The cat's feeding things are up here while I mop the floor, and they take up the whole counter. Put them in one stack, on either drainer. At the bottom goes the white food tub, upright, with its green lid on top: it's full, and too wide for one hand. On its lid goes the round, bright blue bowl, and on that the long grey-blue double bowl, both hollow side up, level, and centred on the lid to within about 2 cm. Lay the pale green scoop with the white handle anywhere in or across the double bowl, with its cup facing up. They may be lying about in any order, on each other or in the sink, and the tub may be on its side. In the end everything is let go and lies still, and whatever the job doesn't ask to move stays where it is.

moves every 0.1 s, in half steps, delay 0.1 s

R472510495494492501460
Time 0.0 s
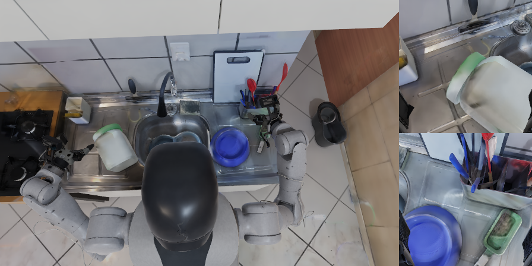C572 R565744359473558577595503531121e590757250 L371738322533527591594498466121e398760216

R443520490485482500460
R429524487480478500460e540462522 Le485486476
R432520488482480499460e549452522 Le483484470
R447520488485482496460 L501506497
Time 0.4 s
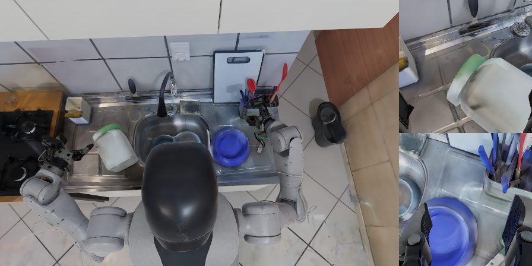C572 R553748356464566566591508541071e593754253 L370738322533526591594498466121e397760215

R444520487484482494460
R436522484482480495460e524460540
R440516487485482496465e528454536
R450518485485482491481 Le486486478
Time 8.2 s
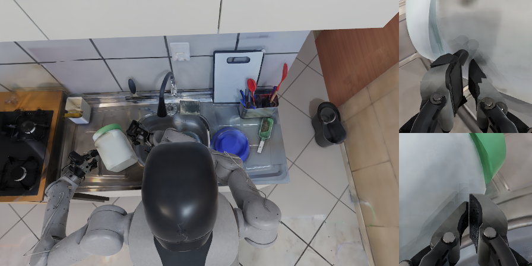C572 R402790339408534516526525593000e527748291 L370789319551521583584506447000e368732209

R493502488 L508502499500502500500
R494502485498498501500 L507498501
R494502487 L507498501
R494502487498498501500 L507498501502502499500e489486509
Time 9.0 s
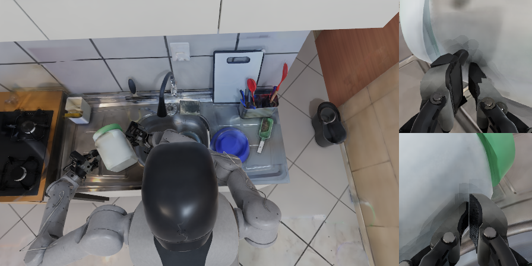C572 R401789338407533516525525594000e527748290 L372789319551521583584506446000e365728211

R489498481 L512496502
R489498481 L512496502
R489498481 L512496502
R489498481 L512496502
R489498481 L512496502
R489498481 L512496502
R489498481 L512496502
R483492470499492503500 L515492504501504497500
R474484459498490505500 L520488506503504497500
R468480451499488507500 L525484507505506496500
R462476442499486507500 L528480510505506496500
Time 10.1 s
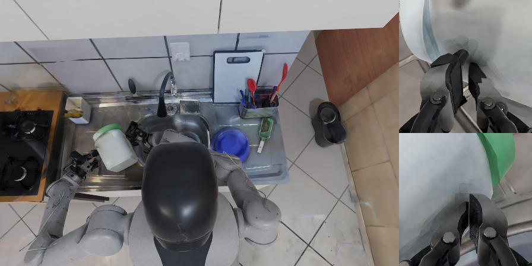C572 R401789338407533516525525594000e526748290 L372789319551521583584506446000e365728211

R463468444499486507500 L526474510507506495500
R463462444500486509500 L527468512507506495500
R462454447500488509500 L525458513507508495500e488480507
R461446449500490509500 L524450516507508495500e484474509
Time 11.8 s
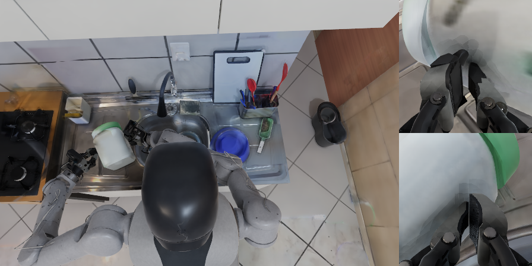C572 R400785338408533518527525593000e527748291 L370785320552521583584506445000e363724212

R499502494 L506500499
R498502494 L506500499
R498502494 L504500500
R498502496 L504500500
R498500496 L504500498
R498500496 L506500498
R505500502 L498500496
R511502506 L489502494
R508508514500502500500 L486508502500502500500
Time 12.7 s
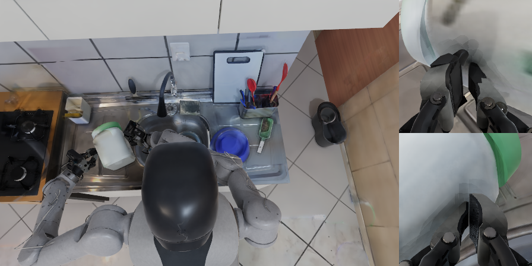C572 R400786338407533517526525593000e527748290 L370785320553521582583506445000e363724212

R503514523 L485512511
R499514522 L489508516500502500500
R497508519 L492508512e492500523
R498506520501504497500 L492506512e492496523
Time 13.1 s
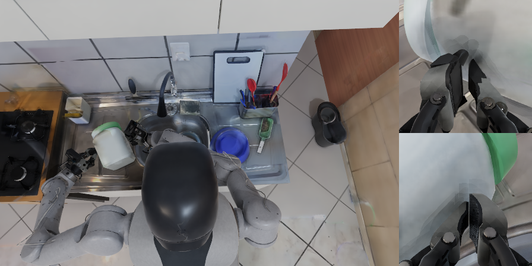C572 R400789339407534517527526593000e525748290 L368787321554521581582506444000e363726215

R497504519 L493508509
R497504519 L493506509
R497506519 L493506509500502500500
R500502515 L494504507
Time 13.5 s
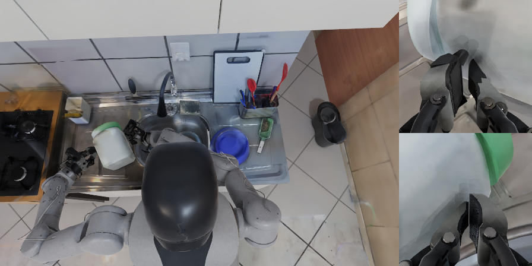C572 R399790341408535518528526593000e523747290 L367789323555521581582506443000e362727218

R501498513 L496500506
R503496512
R503496512
R505496511
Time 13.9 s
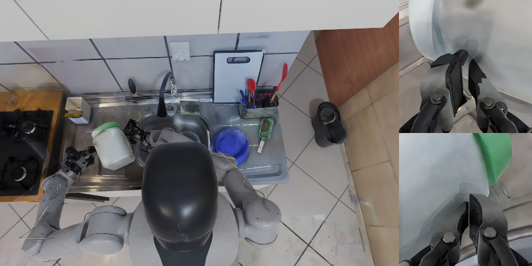C572 R399791341408535518528526593000e521746290 L367789323555521581582506443000e362728219

R505496511
R504498509
R502500506
R502500504
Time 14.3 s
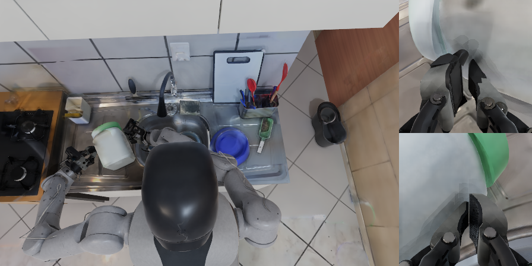C572 R399790342408535519528525593000e521746290 L367789324555521581582506443000e362728219

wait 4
R493500499 L504500505
R485500496 L509502511
R480494485501496502500 L513498510
R482490477500494504500 L513494505501502497500
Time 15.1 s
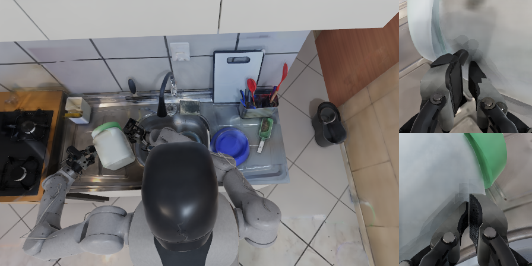C572 R398791343408535519529525592000e520745290 L367789325555522581582506443000e362728220

R483488475500494504500 L514492503
R476484469500492504500 L517492504503504497500e493488509
R473482464498492505500 L519490505503504497500e491488510
R469478459498490505500 L520488506503506497500
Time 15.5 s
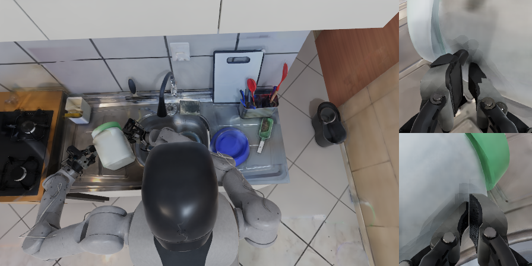C572 R398790343408534519529525593000e520745290 L367789325555522581582506443000e362727220

R469476459499490507500 L520484506505504496500
R467472460499490507500 L518480507505504496500
R467468460499490507500 L518478507505504496500
R467464460499490507500 L518474507507504495500
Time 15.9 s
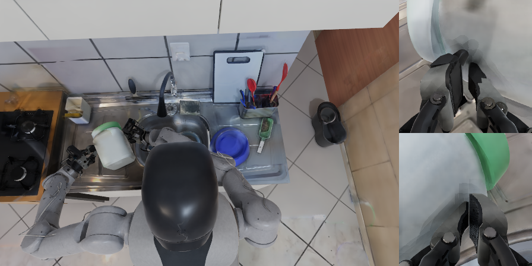C572 R398790343408535519529525592000e520745290 L367789325555522581582506443000e361726221

R468460462500490509500 L518470507507504495500
R470456461500490509500 L519466509507504495500e489476505
R471456463500490509500 L521466508507504495500e489474505
R471458463500490509500 L522470506504504494500
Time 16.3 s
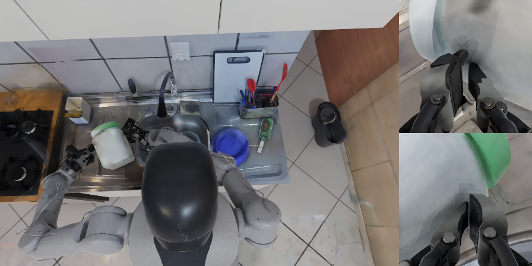C572 R397789342408534519528525593000e520745290 L367787325555521581582507443000e360724221

R471464463499492507500 L524476505504504494500
R472468464501492506500 L525480507505504496500
R471470463500490509500 L523482508505504496500
R471470463500490509500 L522482506505504496500
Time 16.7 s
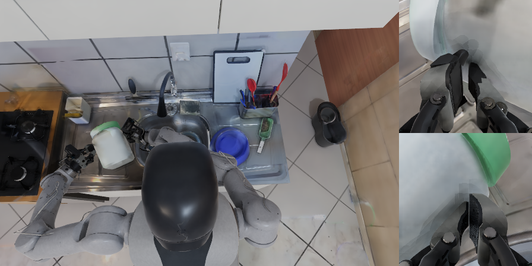C572 R398787342408535519529525592000e521745290 L367786325554521581582506443000e359722221

R471470463500490509500 L522482506504506494500
R471470463499490507500 L522482506504506494500
R471470463499490507500 L521482508505504496500
R471470463501490508500 L522482506505504496500
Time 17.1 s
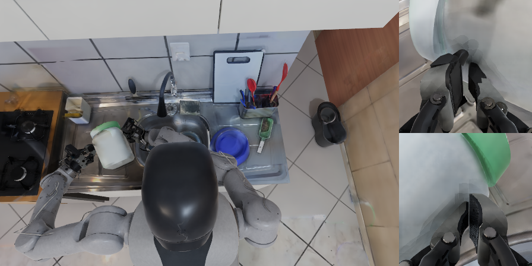C572 R398787342408535519529525592000e521745290 L367786325555522581582506443000e359722221

R469470463501490508500 L522482506505504496500
R469470463500490509500 L520482506504504494500
R470472461499490507500 L520482506504504494500
R470472461499490507500 L520482506504504494500
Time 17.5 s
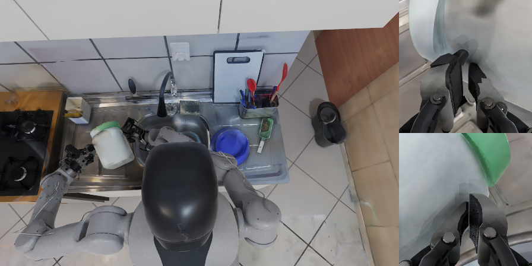C572 R398787342408534519529525593000e521745290 L367786325555522581582506443000e359722221

R470470461499490507500 L520484506505504496500
R470470461500492509500 L520484506505504496500
R470470461500492509500 L520484506505504496500
R470472461500490509500 L520484506505504496500
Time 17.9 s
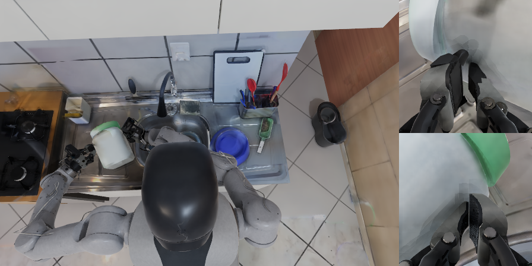C572 R398787342408535519529525592000e521745290 L367786325555522581582506443000e359722221

R470472461499490507500 L520484506505504496500
R470472461499490507500 L520482506505504496500
R466470458500490509500 L523482508504504494500
R465468454500488509500 L525482507506504493500
R463466455500490509500 L523480508506504493500
R463464455500490509500 L522478510505504496500
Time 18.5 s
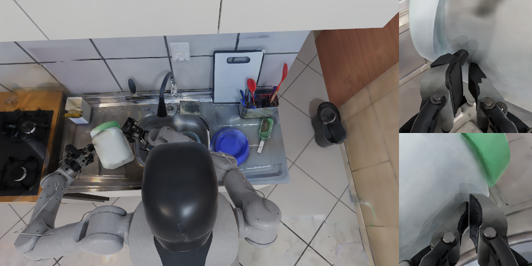C572 R398787342408534519529525592000e521745290 L367786325555522581582506443000e359722221

R461462456500490509500 L520476511505504496500
R460460454500492509500 L518476512507506495500
R459458455500492509500 L517474514506504493500
R459456455500492509500 L515472515506504493500e495490509
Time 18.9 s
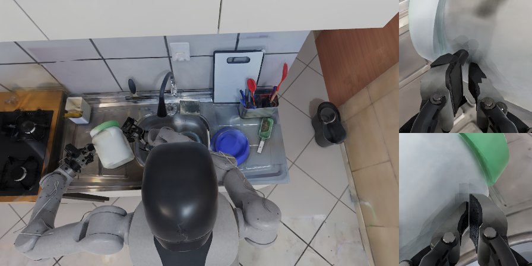C572 R397787343409534521531525592000e521745290 L367785326555522581582506443000e359721222

R459456455500492509500 L515470515504504494500e493488509
R456454454500492509500 L513470516505504496500
R456456454500494509500 L513470516505504496500
R457454456500494509500 L516470517505504496500
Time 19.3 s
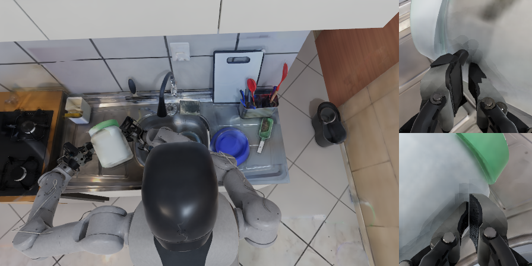C572 R397785344409535524534524591000e521745290 L366784327555522581582506443000e358720223

R456454454500492509500 L514470518507504495500
R456456454500492509500 L514468518506504493500
R455454452500492509500 L513468516506504493500
R453452453500490509500e486488502 L515470515504504494500
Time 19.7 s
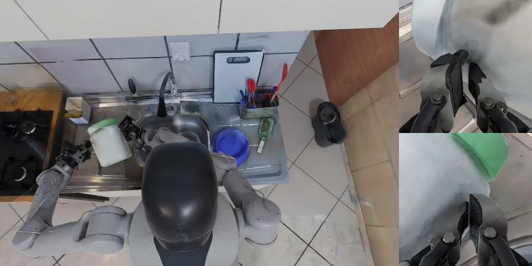C572 R396783345410535527537524590000e520745290 L364782329555522581582506443000e358720224

R453452453500490511500e484488503 L515470515505504496500e494486511
R454454454502490510500 L516468517507504495500e494486511
R456458454500492509500 L517470514506504493500
R455456452500492509500 L517472514506504493500
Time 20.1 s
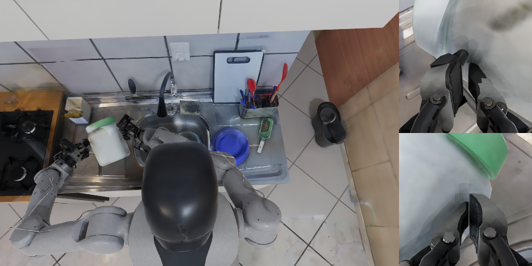C572 R394781346411534530539525589000e520744291 L363780330554522581582506444000e357718225

R455456452500490509500 L517470514504504494500
R453454453500490509500 L515472515504504494500
R454454454500492509500 L517470514506504493500
R455456456500492509500 L520470515506504493500
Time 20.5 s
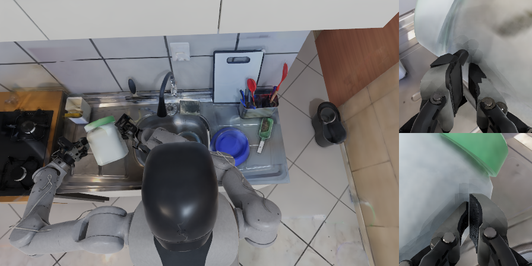C572 R393779346412534532541525588000e519743291 L361778332553522582583505444000e357717226

R456456454500490509500 L519472514504506494500
R454456454500490509500 L519470514504506494500
R454456454500490509500 L517470514507504495500e496488511
R454456454499490507500 L519472514506504493500e497488512
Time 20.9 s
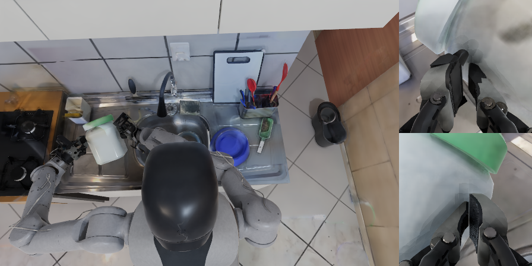C572 R392777347412534534543525587000e517742291 L360777333553522582583505445000e357717227

R455456456499490507500 L519472514506506493500
R455456456501490508500 L519472514504506494500
R455456456501490508500 L519472514506504493500
R455458456500490509500e482484503 L521474513504504494500
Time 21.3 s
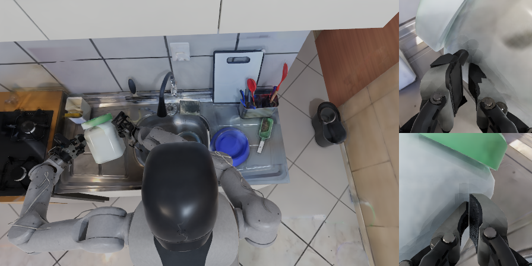C572 R391776348413535535544525586000e516741291 L359775335553522582583506445000e356715228

R456458454500488509500e484484503 L521476513504506494500
R458460453503488507500 L523476512506506493500
R458462453501488508500 L522478510506504493500
R457464451501488508500 L523480508504504494500e497490508
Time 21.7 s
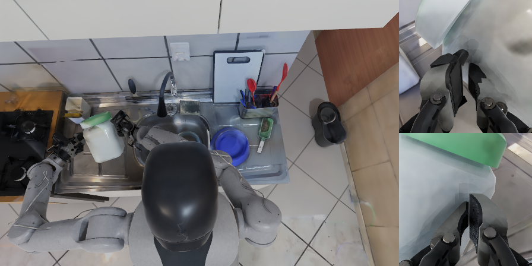C572 R390775349413534536545525586000e515740292 L358774336553522582583506445000e356715229

R459464450501486508500 L525480507504506494500e497490508
R461466451501486508500 L528480505506506493500
R461468451500486509500 L528482505506506493500
R461468449500486509500 L527484506504506494500
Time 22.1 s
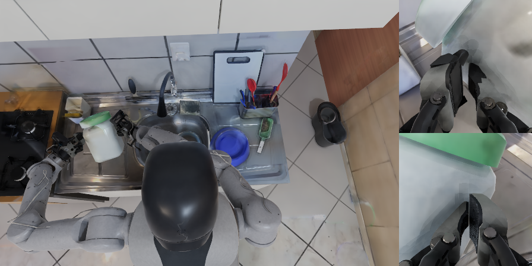C572 R390774349413534536545525586000e515739292 L357773336553522582583506445000e356714229

R461468449500488509500 L527484506504506494500
R461466449500488509500 L526484504504504494500
R460466448500488509500 L526484504504504494500
R461468449500488509500 L527484506504506494500
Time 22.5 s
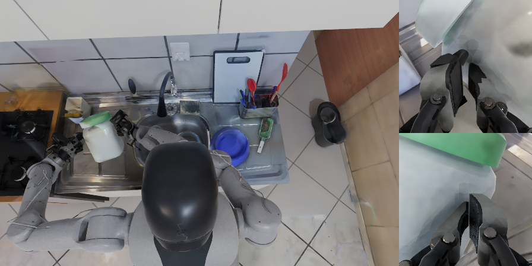C572 R390774349413534536545525586000e515739292 L357773336552522582584506445000e356714229

R461468449501488508500 L528484505504506494500
R463468449501488508500 L528484505506506493500
R463468449500488509500 L528484505506506493500
R463468449500486509500 L527484506504506494500
